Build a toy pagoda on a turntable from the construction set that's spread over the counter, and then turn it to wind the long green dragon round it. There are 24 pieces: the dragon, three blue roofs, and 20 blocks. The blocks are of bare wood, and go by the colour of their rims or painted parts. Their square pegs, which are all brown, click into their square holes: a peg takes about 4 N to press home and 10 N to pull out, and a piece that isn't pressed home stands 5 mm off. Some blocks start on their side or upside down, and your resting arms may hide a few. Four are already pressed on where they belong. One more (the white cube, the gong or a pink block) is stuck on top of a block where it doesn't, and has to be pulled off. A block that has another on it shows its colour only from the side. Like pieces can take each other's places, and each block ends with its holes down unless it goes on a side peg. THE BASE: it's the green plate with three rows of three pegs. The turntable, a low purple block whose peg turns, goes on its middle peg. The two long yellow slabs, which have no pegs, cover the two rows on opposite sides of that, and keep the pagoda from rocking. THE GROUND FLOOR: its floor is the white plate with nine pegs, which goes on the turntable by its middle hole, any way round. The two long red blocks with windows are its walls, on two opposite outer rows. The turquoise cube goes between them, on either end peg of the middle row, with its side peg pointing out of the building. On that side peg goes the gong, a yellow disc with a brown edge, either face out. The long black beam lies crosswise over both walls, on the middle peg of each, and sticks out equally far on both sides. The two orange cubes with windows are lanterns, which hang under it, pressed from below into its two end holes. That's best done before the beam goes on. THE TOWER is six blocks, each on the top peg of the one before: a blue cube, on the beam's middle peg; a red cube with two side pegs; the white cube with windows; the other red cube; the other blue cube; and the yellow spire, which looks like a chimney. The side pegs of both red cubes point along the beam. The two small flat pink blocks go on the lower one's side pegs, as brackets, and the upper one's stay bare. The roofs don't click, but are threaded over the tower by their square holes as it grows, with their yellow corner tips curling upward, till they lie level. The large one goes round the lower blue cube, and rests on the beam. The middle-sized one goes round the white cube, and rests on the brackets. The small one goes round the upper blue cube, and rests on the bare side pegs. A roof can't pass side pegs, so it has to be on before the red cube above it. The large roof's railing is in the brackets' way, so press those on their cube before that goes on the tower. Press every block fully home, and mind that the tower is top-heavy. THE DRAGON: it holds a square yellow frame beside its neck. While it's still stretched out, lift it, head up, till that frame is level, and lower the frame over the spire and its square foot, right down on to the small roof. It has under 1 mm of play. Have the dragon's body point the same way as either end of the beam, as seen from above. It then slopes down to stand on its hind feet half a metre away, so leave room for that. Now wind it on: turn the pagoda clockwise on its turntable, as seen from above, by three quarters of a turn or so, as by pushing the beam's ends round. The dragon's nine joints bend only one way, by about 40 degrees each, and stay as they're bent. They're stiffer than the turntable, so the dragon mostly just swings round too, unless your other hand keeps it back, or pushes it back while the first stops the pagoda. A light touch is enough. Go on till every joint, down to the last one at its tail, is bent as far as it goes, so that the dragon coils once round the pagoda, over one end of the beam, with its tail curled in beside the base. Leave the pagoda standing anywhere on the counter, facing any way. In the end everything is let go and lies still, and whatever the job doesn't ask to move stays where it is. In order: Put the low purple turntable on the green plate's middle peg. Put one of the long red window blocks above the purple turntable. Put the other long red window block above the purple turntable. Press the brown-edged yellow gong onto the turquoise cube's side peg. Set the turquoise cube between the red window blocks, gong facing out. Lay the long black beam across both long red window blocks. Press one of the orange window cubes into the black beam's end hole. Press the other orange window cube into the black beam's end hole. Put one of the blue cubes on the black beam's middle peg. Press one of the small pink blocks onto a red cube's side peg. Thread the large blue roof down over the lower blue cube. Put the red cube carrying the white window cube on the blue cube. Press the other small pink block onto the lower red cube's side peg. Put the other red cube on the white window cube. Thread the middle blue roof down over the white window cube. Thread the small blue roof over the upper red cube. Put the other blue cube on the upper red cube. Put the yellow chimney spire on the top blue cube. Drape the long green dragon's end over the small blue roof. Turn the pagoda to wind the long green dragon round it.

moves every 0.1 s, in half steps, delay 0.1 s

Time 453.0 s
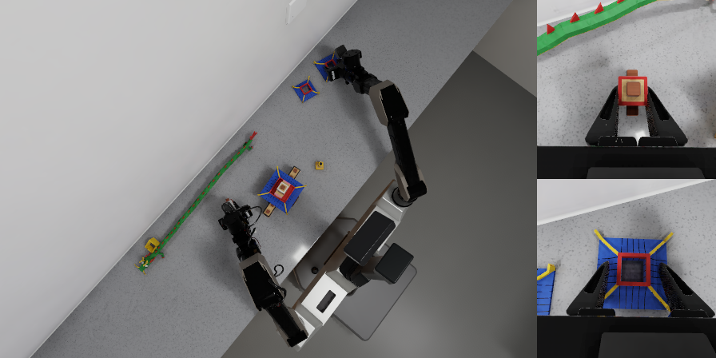C581 R570820430461564566587501550065 L463813275464564568588500547031

L504502499
L504500499
L504500499
L503500500
L504502502
L503500500
L506500500
L504500499
L506502500
L504502502
L504500502
R500500500500500500460 L504500499
R500500500500500500460 L506500500
R500500500500500500460 L504502499
